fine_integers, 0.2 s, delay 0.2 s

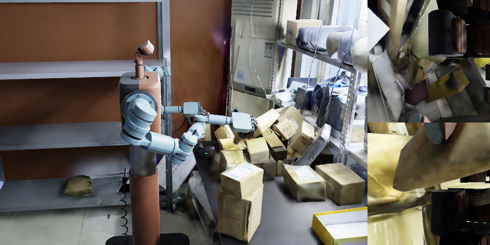R 547 41 246, -1 62 -78, -88 37 31, 22, tips -69 -79 101, -75 -114 112, -51 -120 108, -14 -82 62, 5 -91 51. L 363 567 94, 16 34 -93, 95 20 24, 74, tips -75 68 112, -88 152 115, -65 166 113, -12 82 61, 8 91 51. Base. Head 0 50. Camera 68 -1801 966, 8 94 -34, 100 -8 0
54652,4149,24596,-13711,23138,8197,2173,-6928,-7919,10122,-7528,-11387,11247,-5061,-11998,10837,-1411,-8175,6233,539,-9127,5082,36282,56723,9398,-18508,-23642,-5765,7384,-7507,6838,11178,-8792,15179,11550,-6511,16565,11302,-1203,8221,6098,825,9101,5065,0,0,0,-10,8733

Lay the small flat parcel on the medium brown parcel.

54656,3372,26684,-13779,23259,7508,0,-6937,-7926,10117,-7553,-11444,11271,-5071,-12023,10848,-1413,-8188,6260,537,-9124,5066,36291,56703,9397,-18523,-23647,-5759,7552,-7470,6866,11153,-8760,15108,11553,-6489,16512,11307,-1203,8221,6098,826,9113,5098,-9,-4,0,-12,8741
